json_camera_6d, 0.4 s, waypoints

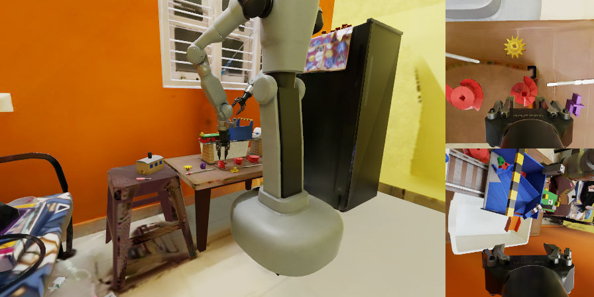R 88 -289 1622, -60 78 -17, -50 -53 -68, 79. L -1 62 1332, -3 97 23, -85 10 -52, 42. Camera 450, 1 -97 -25
{"right": {"position": [0.088, -0.289, 1.622], "rotation": [0.623, 0.323, -0.713, -0.502, -0.534, -0.680], "gripper": 0.079}, "left": {"position": [-0.001, 0.062, 1.332], "rotation": [0.529, 0.213, -0.822, -0.848, 0.101, -0.520], "gripper": 0.042}}

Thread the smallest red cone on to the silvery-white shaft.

{"right": {"position": [0.089, -0.289, 1.622], "rotation": [0.624, 0.322, -0.712, -0.502, -0.533, -0.681], "gripper": 0.079}, "left": {"position": [-0.001, 0.082, 1.337], "rotation": [0.527, 0.211, -0.823, -0.849, 0.100, -0.518], "gripper": 0.041}}
